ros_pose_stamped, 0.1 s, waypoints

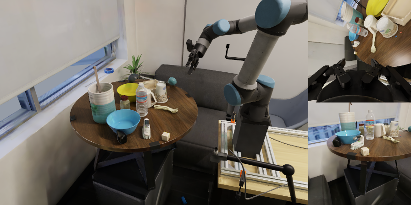R 389 -34 242, 35 70 -63, -10 -64 -77, 85. Camera 313 1155 733, 19 -84 -51, -97 -22 0
pose: {position: {x: 0.3889, y: -0.0338, z: 0.2418}, orientation: {x: -0.894, y: 0.119, z: -0.139, w: 0.410}}
gripper: {position: 0.0850}

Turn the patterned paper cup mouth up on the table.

pose: {position: {x: 0.3965, y: -0.0366, z: 0.2252}, orientation: {x: -0.864, y: 0.097, z: -0.219, w: 0.443}}
